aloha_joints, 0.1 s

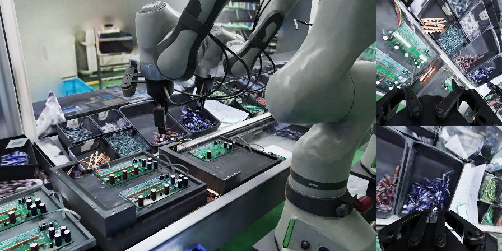R joints 17 30 0 -111 -41 152 36, 663 -82 100, 37 -22 -90, 19 -93 31, 18. L joints -26 -8 33 -150 -24 152 -18, 473 269 170, 24 -25 -94, 67 -66 34, 88. Camera -248 848 521, 68 -64 -36, -69 -73 0
[-0.449, -0.148, 0.568, -2.623, -0.427, 2.659, -0.314, 1.00, 0.290, 0.518, 0.006, -1.937, -0.722, 2.647, 0.636, 0.20]

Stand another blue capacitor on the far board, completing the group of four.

[-0.449, -0.148, 0.568, -2.623, -0.427, 2.659, -0.314, 1.00, 0.340, 0.547, -0.061, -1.916, -0.870, 2.706, 0.661, 0.21]
